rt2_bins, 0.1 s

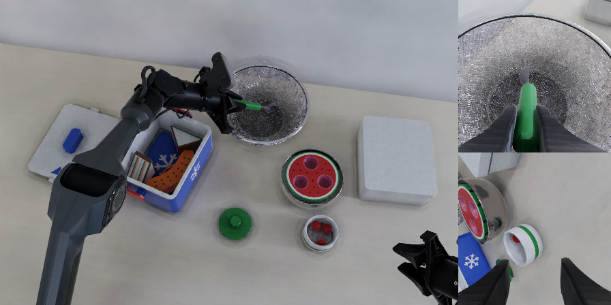R 277 -291 112, 46 57 -68, -56 -41 -72, 40. L 574 69 103, 39 -69 -61, -88 -47 -2, 16. Camera 8 -3 963, 45 7 -89, 16 -99 0

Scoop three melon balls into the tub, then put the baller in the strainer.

0 128 128 128 128 128 128 153 128 128 126 128 128 128 253
